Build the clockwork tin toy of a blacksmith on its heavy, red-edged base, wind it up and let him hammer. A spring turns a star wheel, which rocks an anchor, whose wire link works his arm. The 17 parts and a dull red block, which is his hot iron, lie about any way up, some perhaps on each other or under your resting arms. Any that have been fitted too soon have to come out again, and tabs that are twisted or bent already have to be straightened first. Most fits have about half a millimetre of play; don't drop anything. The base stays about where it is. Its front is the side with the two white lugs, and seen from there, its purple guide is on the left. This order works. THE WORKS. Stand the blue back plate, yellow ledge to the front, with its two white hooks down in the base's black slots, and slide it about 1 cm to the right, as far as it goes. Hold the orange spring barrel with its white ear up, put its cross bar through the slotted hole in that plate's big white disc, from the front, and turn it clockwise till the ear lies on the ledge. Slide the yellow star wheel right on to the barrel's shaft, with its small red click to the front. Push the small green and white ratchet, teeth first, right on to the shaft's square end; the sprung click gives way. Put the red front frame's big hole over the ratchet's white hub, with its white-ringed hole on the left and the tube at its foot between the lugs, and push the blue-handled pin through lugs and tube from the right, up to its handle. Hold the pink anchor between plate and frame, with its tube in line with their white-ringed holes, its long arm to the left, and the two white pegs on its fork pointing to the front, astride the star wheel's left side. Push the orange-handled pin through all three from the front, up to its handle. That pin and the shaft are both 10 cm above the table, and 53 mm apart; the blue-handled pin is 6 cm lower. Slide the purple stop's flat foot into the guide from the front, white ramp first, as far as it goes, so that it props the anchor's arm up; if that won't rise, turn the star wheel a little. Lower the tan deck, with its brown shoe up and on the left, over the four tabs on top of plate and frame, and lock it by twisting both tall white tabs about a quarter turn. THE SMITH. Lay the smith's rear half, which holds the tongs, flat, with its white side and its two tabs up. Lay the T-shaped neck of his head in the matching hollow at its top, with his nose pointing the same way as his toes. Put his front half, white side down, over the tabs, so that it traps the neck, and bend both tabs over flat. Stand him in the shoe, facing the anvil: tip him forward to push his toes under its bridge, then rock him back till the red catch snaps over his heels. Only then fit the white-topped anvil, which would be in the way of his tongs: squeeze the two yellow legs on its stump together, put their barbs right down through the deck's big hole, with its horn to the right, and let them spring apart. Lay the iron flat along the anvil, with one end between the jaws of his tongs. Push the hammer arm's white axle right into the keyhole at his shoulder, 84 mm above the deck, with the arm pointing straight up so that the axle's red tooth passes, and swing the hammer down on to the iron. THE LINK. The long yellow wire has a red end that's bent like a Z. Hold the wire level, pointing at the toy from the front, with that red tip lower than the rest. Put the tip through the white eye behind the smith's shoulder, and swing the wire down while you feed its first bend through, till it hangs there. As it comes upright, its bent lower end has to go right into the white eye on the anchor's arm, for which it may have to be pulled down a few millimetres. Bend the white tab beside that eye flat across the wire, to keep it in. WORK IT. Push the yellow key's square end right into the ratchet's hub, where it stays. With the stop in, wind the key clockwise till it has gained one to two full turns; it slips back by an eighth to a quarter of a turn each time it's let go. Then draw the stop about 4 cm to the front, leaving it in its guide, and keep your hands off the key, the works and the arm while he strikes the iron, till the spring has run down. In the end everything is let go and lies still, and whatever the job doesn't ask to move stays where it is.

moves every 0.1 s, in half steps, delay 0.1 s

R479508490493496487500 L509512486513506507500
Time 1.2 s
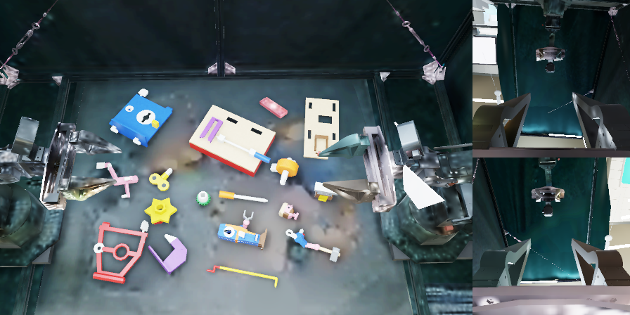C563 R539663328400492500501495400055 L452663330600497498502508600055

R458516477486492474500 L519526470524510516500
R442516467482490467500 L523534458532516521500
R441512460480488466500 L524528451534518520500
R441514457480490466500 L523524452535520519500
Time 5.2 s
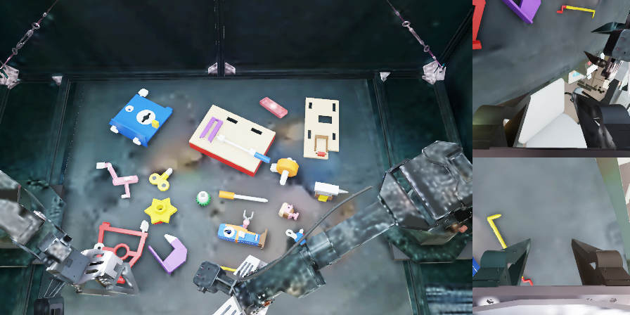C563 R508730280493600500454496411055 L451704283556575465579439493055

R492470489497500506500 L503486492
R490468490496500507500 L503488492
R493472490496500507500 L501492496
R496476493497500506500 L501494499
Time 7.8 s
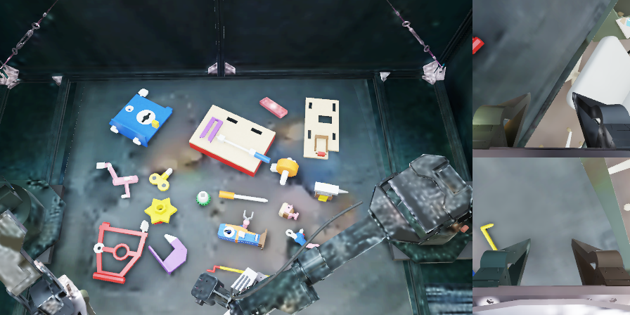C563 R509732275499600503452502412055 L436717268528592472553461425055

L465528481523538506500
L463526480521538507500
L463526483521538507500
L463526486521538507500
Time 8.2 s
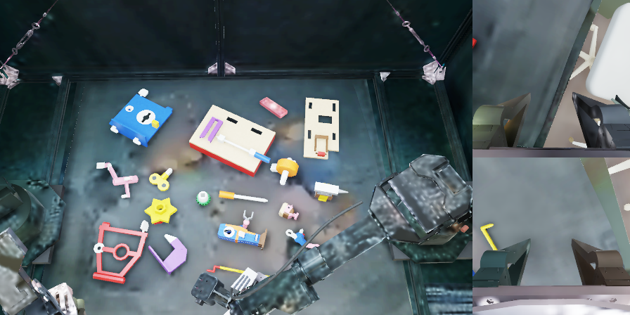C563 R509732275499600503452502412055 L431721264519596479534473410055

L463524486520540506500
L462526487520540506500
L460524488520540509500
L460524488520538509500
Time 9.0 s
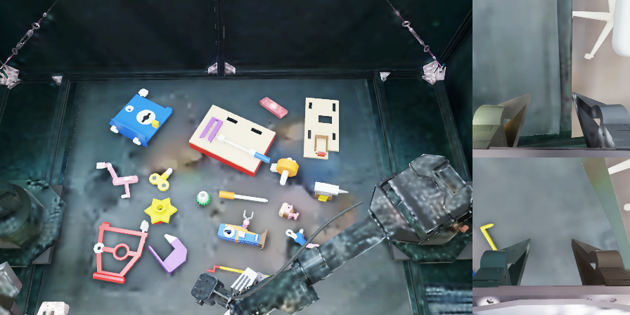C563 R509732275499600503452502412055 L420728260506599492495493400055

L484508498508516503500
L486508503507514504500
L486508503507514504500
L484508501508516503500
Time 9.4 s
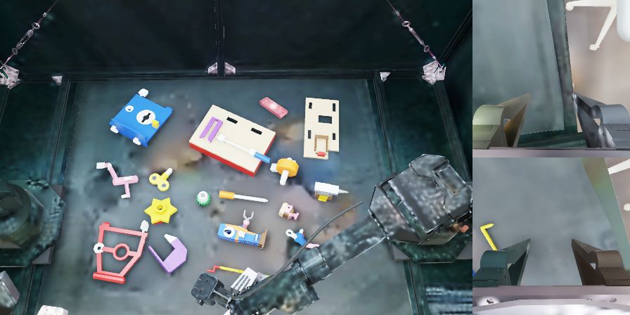C563 R509732275499600503452502412055 L417730259504600496485497401055

L483508500508518503500
L482508498508518503500
L487506501506512503500
L493502504504508501500
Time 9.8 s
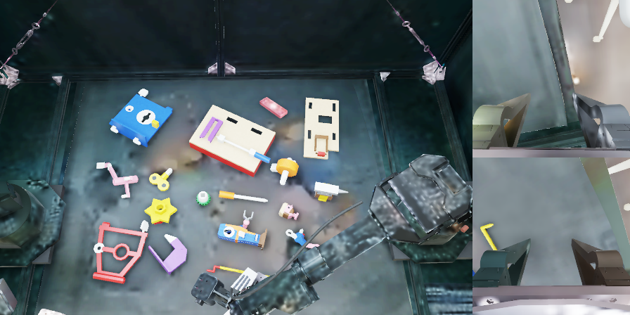C563 R509732275499600503452502412055 L414731259502600499476500403055

L499500504
L499500504
L499500504
L499500504
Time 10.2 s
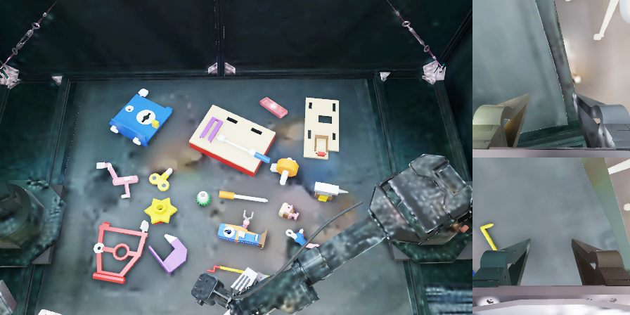C563 R509732275499600503452502412055 L414731259502600500475500403055

L499500501
L499502501
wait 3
R497516497 L494518500
R496530496 L490532501
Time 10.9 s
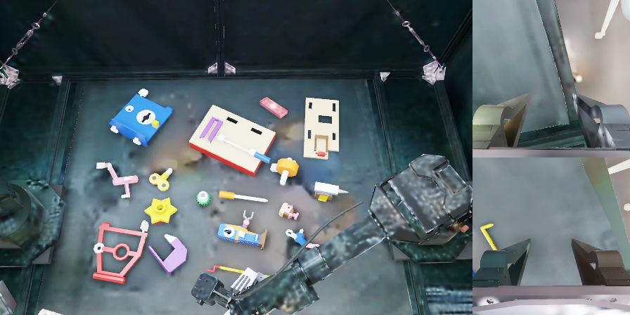C563 R509732275499600503452502412055 L414732259502600501474501404055

R494532494 L490534504501500501500
R497530494 L489534508
R497522494 L490532510
R499518496 L490528510
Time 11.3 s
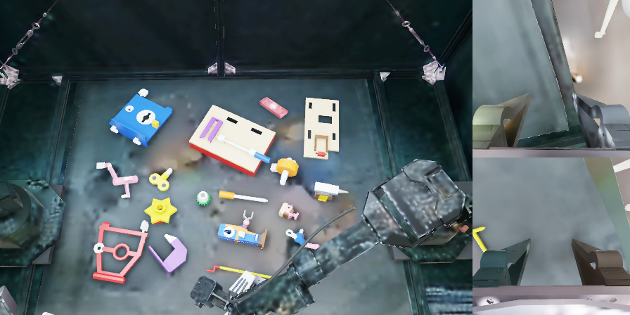C563 R508738275499600503452502412055 L413736258502600500472501404055

R499516496 L491524508
R501512496 L493518510503498503500
R501510496 L494516508
R501512496 L494518511
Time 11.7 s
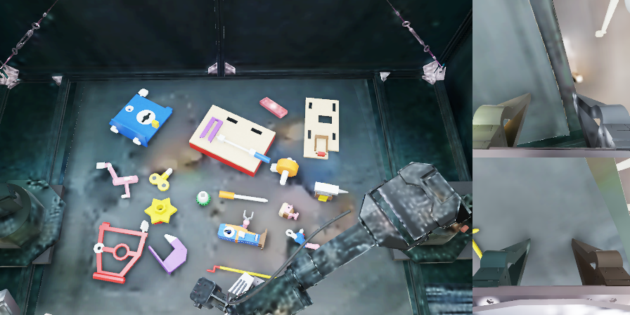C563 R508740275499600503452502412055 L412739258501600501472501404055

R503514497 L496518510
R503518497 L494518511
R504518499 L494516511
R504516499 L496514510
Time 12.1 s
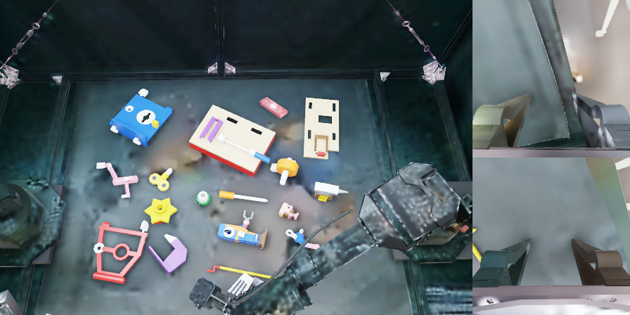C563 R507740274498600502452501412055 L412740258501600501472501404055

R507516499 L496514510
R507516499 L494514511
R507514499 L494514511
R507516499 L494514511
R507516499 L494514511
R507516499 L494514511
R507516499 L496514510
R507516499 L496514510
R507516499 L494514511
R507516499 L494514511
R508518500 L496514510
R508500500 L496486510
R507480499 L494456511
R507454499 L498434516503488503500
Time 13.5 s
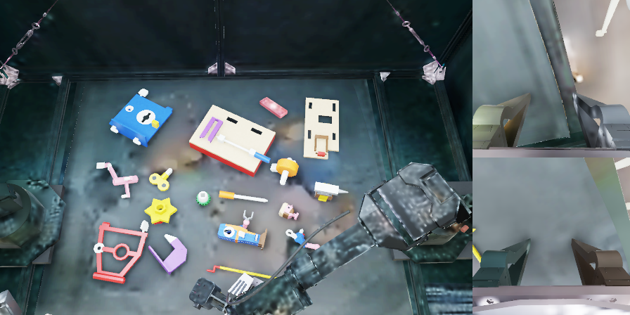C563 R507740275498600502452501412055 L412740259501600502472502404055

R503430497 L506424514500476500500
R494434491497500506500 L511436520500464500500
R490454490496500507500 L517448526500458500500
R492474491497500506500 L518456530500454500500
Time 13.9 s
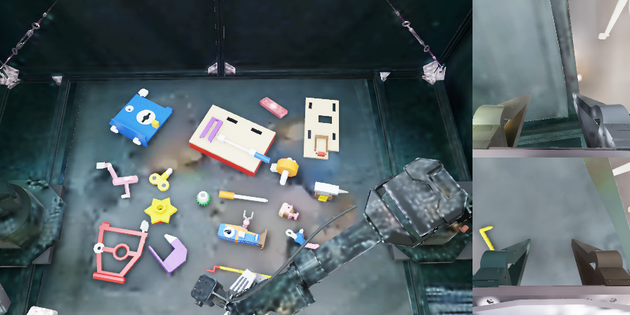C563 R509735276501600504452504413055 L411729261500600503485503401055

R492476491497500506500 L517458531499454501500
R490476490496500507500 L514458531499454501500
R490476490496498507500 L512460533499454501500
R492482491 L511462534500454500500
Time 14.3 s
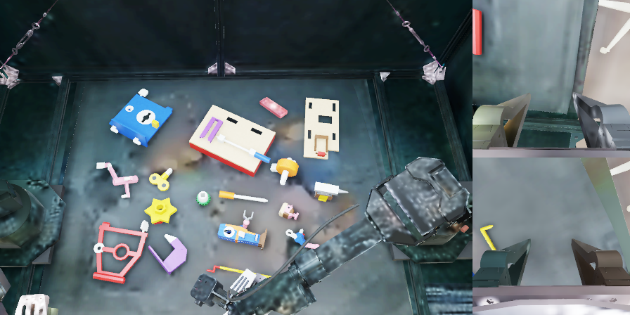C563 R509733275500600504451503413055 L413722266498600504511504401055

R494490494 L512464535501454501500
R497494497 L518470538501454501500
L524472538501454501500
L538480541501452501500
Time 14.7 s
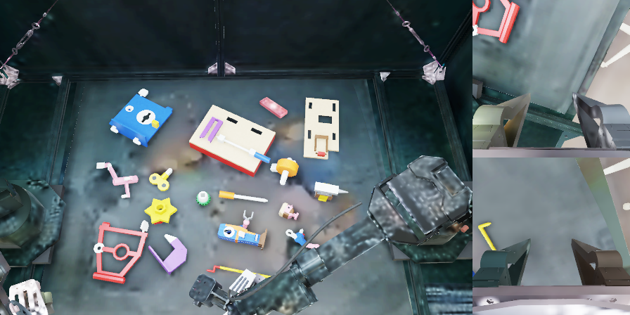C563 R508731274499600503451502413055 L415716272497600505537505407055

L549488544499452501500
L562494549499452501500
L566498553499452501500
L546498536500468500500
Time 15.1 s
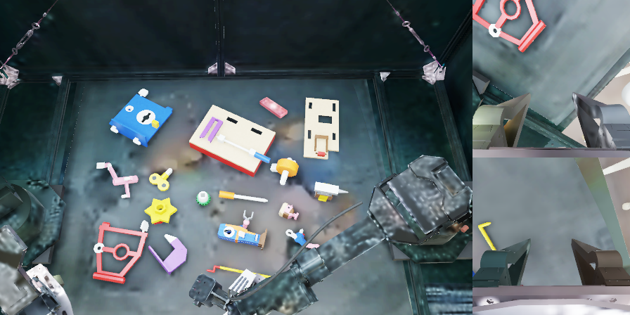C563 R508731274499600502452501412055 L423715279495600504560506420055

L545502540500468500500
L551504546501466501500
L544504541501470501500
L543504547501466501500
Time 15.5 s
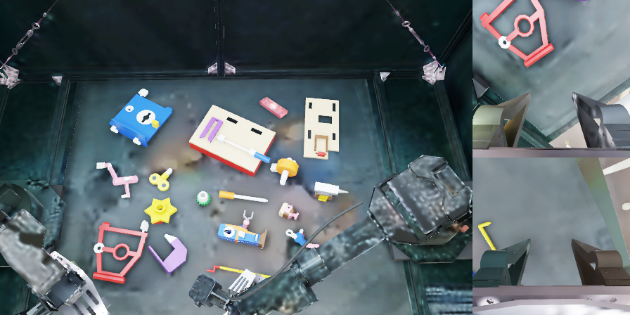C563 R508731274499600502452501412055 L431715286494600504573507432055

L546506553500464500500
L539504546500470500500
L539504551499468501500
L542506557501464501500
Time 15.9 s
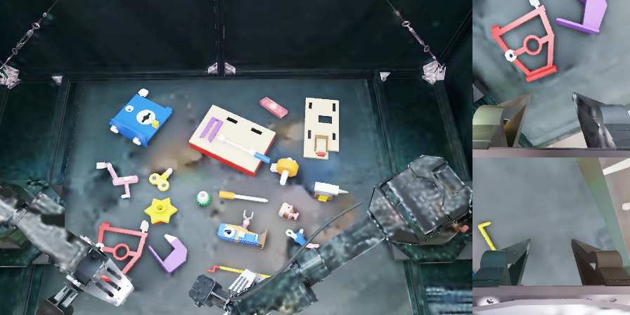C563 R508731274499600502452501412055 L438716293493600503584508446055

L536504551500468500500
L533504557500466500500
L535506564500464500500
L531504554500468500500
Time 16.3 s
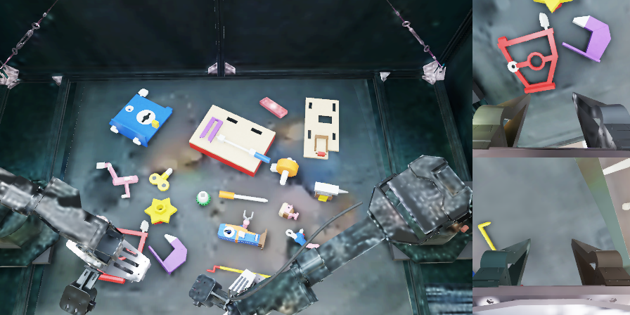C563 R508731274499600502452501412055 L443716302492600502592509462055

L531504560500468500500
L529506567500464503500
L525506560500468503500
L522504565500466500500
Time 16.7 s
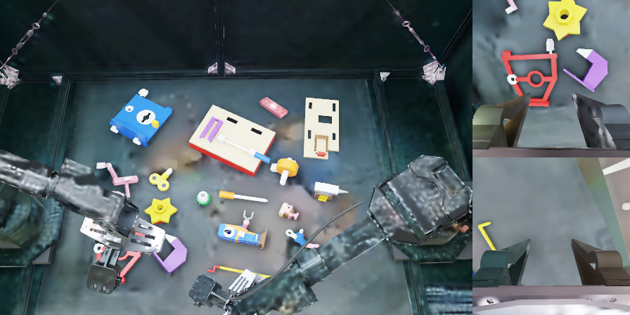C563 R508731274499600502452501412055 L448717312490600501597510479055

L521504569500466500500
L516504562500470500500
L515504567500466500500
L512506572500464500500
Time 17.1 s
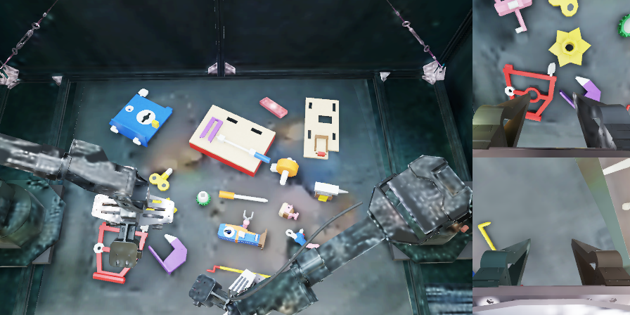C563 R508731274499600502452501412055 L451718322490599500599510496055

L511504565500468500500
L507504569500468500500
L505506574501464501500
L505504565501468501500
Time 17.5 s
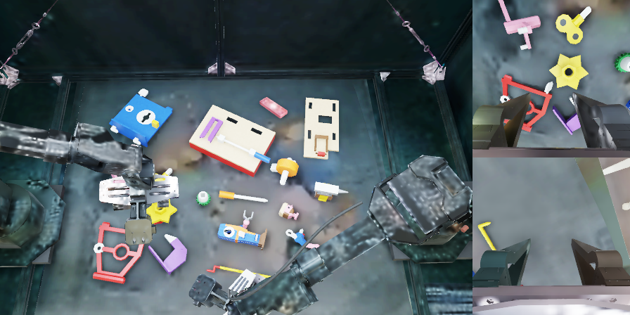C563 R508731274499600502452501412055 L452719333489599498598511514055

L501504569500468500500
L497504576500464500500
L494504568500468500500
L491504571500466500500
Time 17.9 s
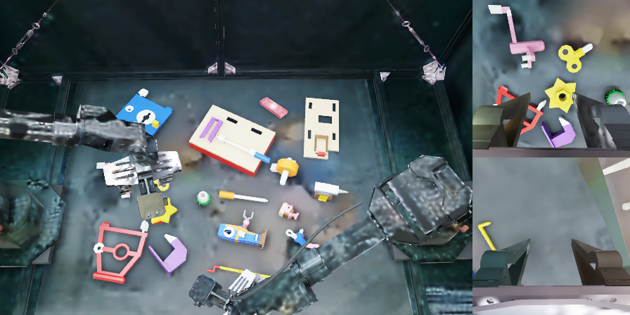C563 R508731274499600502452501412055 L452720345489599496594512532055

L490506575500466500500
L490504566500470500500
L484506569500466500500
L481506575500464500500
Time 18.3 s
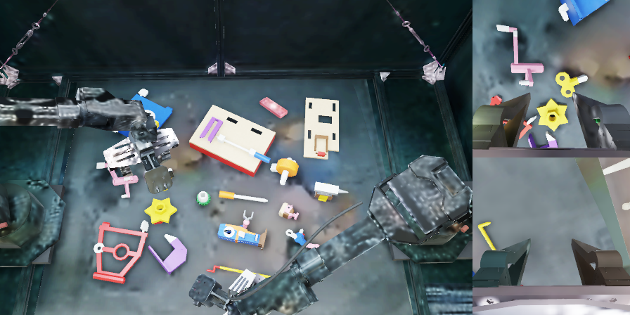C563 R508731274499600502452501412055 L450721355488599495587513547055

L484504566501468501500
L477504568500466500500
L473504569500466500500
L473504563500468500500
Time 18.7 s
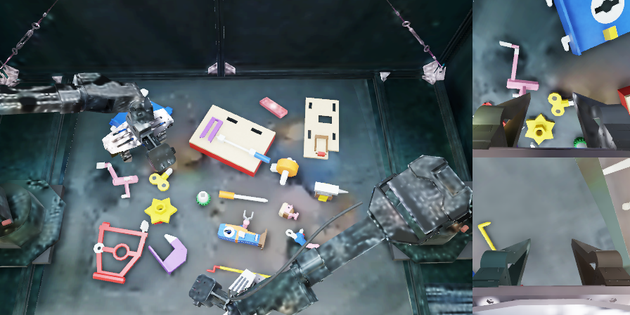C563 R508731274499600502452501412055 L447722366489599493577513562055

L468504565500468500500
L467504561500468500500
L467504561501470501500
L478502541500478500500
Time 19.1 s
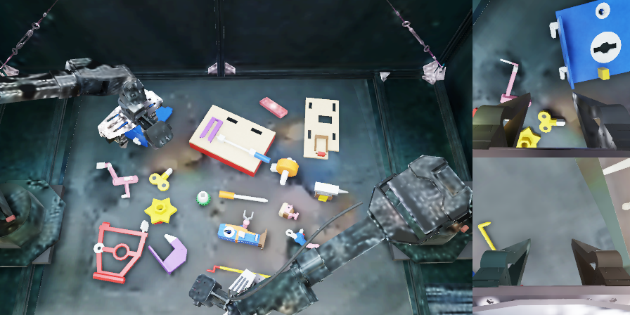C563 R508731274498600502452501412055 L442723377489599491565514574055

L481500532500482500500
L480500531500484500500
L479500532500482500500
L480500528500484500500
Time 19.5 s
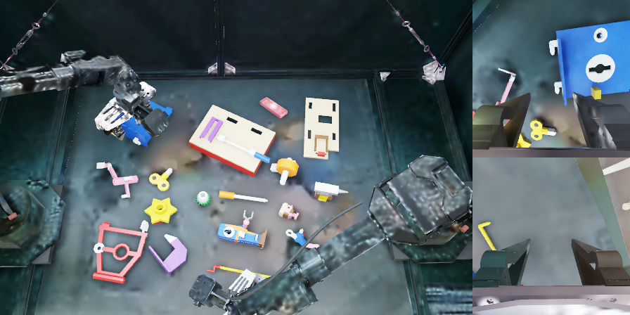C563 R508731274498600502452501412055 L439724382489599490558515580055

L484500524501486499500
L487500521501488499500
L489500520501488499500
L487500521500488500500
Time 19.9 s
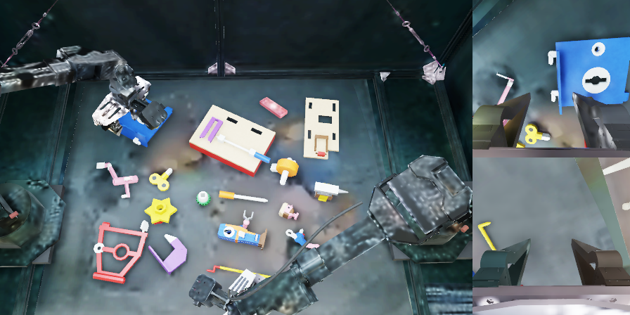C563 R508731274498600502452501412055 L437724385490599489554515583055

L486500520500488500500
L490500515500490500500
L493500510501492499500
L496498507
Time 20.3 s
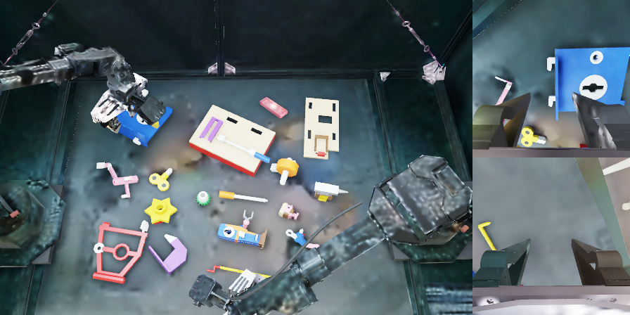C563 R508731274498600502452501412055 L435724387490599489550515585055

L497496506
L497498506
L496498504
L496498504
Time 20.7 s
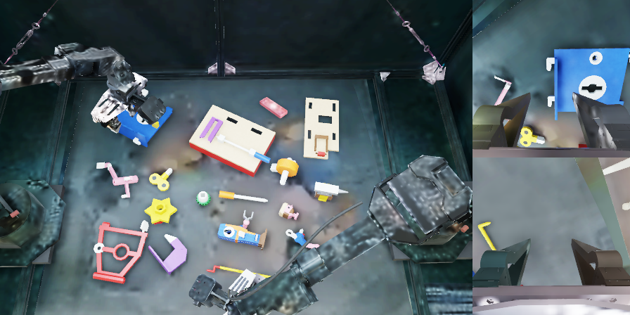C563 R508731274498600502452501412055 L435724387490599489550515586055

L497498503
hold
hold
hold
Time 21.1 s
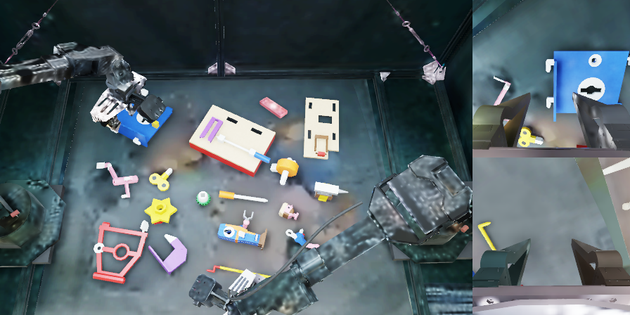C563 R508731274498600502452501412055 L435724388491599489548514586055

L500498500500500500469
L500500500500500500469
L500500500500502500481
hold
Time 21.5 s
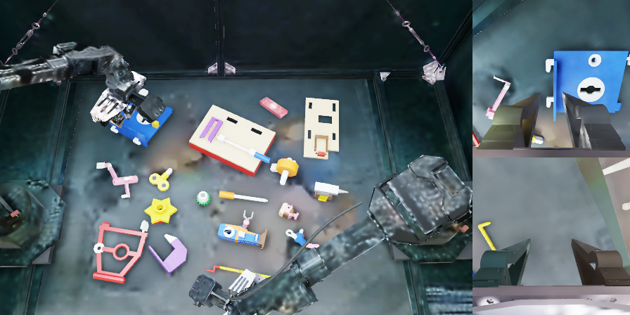C563 R508731274498600502452501412055 L435724388491599489548514586026

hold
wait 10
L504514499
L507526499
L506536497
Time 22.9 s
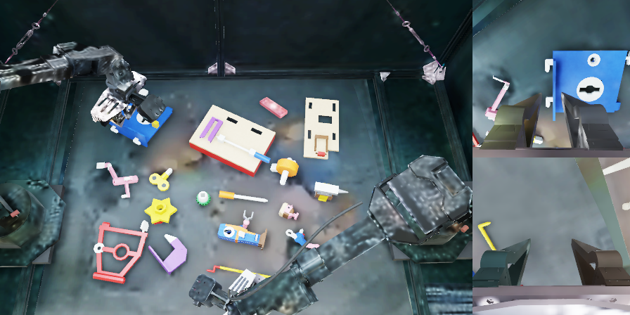C563 R508731274498600502452501412055 L435724388492599490549513586025

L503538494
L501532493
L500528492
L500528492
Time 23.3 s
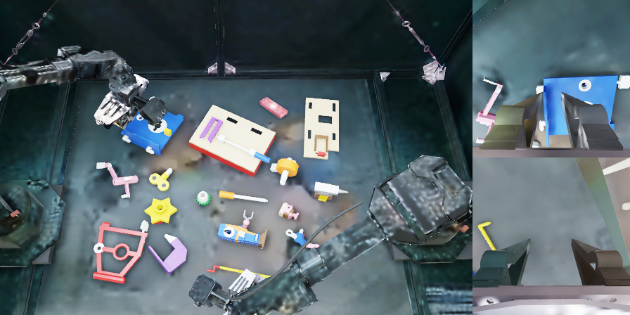C563 R508731274498600502452501412055 L436728389492599490549512586025

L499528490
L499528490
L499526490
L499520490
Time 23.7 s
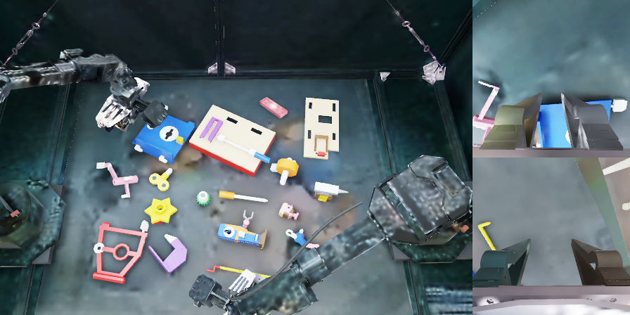C563 R508731274498600502452501412055 L436731389492599490549512586025

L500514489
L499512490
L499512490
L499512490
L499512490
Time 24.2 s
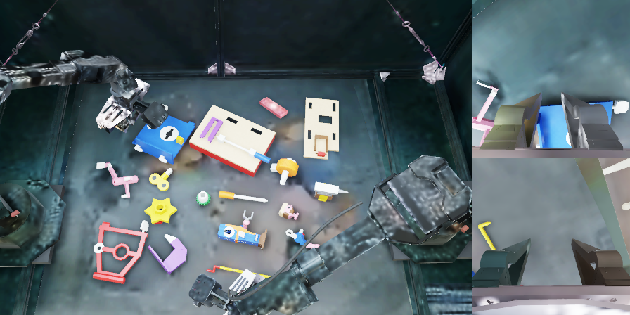C563 R508731274498600502452501412055 L436732389492599490549513586025

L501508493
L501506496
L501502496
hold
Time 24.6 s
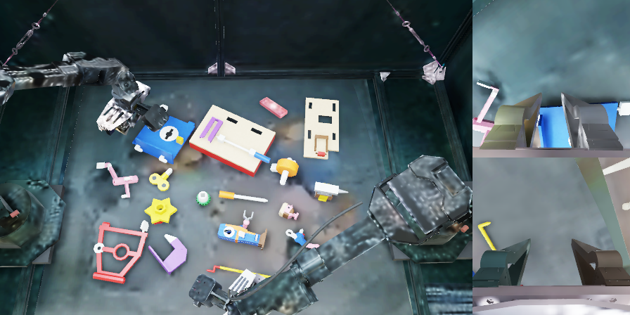C563 R508731274498600502452501412055 L436733388491599489549514586025

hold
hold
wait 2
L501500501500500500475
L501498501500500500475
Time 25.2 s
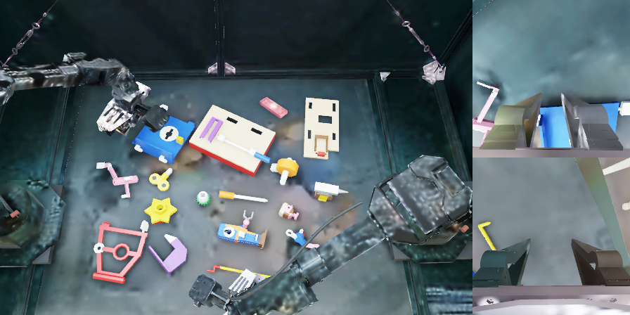C563 R508731274498600502452501412055 L436733387491599489549514586018

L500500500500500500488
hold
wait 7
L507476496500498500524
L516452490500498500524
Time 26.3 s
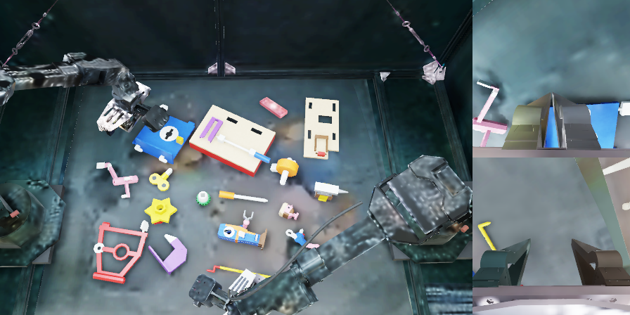C563 R508731274498600502452501412055 L436733387491599489549514586003

L543450478501496499517
L561460471503494497500
L564474468
L543482481503498497500
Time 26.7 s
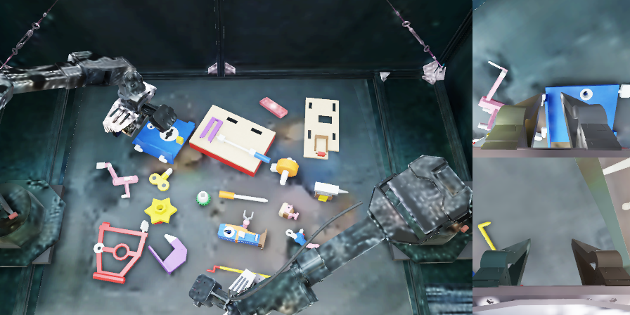C563 R508731274498600502452501412055 L442728382490599488546515587023

L534486483501496499500
L531488486
L530490485
L528492486500498497500
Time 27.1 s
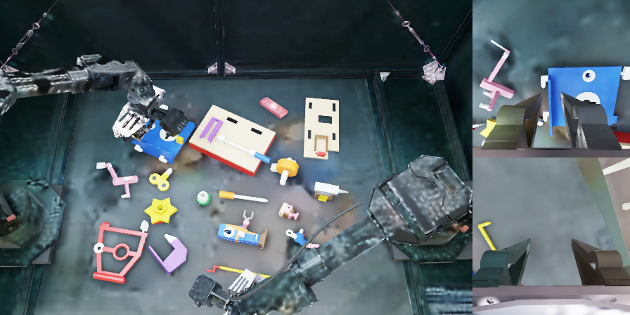C563 R508731274498600502452501412055 L447726379490599489544515588023

L524494490
L521494493
L520494492500498500500
L518492493
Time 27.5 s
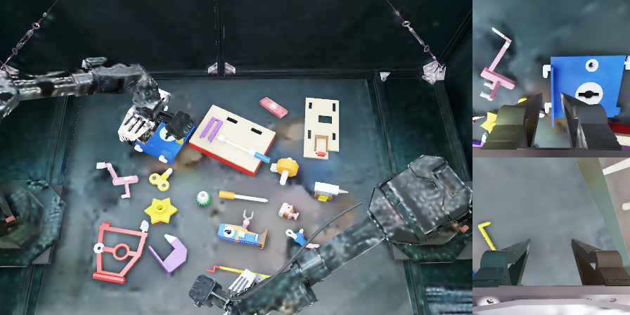C563 R508731274498600502452501412055 L451725376491599488544515589023

L518494493
L516494496
L513496499
L508496503
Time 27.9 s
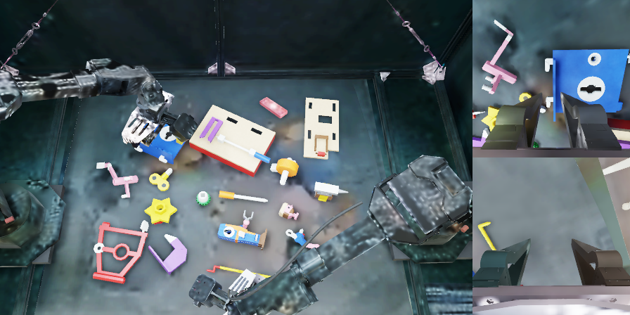C563 R508731274498600502452501412055 L453724374491599488543515589023

L506496503
L507496504
L507496504
L506496503
